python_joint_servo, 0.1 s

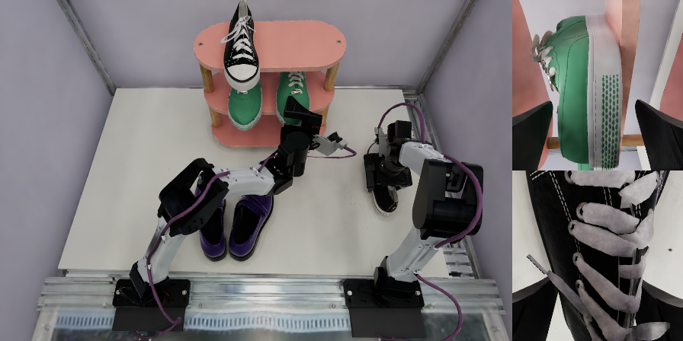R joints -9 101 58 -34 3 -9, 317 -362 23, 26 -9 -96, -1 -100 9, 73. L joints -54 126 83 41 -41 91, 454 -71 219, 98 -21 -3, -3 1 -100, 88. Camera -165 7 947, 51 2 -86, 1 -100 -2
right.servo_j([-0.151, 1.758, 1.018, -0.589, 0.056, -0.156])
right.gripper.move(0.073)
left.servo_j([-0.934, 2.196, 1.451, 0.722, -0.721, 1.593])
left.gripper.move(0.088)

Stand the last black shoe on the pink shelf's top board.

right.servo_j([-0.150, 1.641, 1.112, -0.714, 0.014, -0.216])
right.gripper.move(0.033)
left.servo_j([-1.009, 2.132, 1.293, 0.719, -0.828, 1.582])
left.gripper.move(0.089)
